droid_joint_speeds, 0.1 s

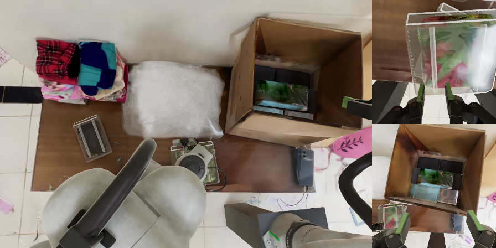R joints -4 -62 -8 -160 -2 126 -4, 352 -362 587, 48 2 -88, -2 -100 -3, 90. L joints -50 25 -2 -156 -9 182 -44, 237 24 127, -1 0 -100, 6 -100 0, 36. Camera 212 78 1129, 21 -7 -98, -9 -100 5

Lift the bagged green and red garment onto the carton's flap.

[0.00, 0.00, 0.00, 0.00, 0.00, 0.00, 0.00, 0.00, -0.01, -0.01, 0.03, -0.04, 0.01, 0.02, 0.01, 0.60]
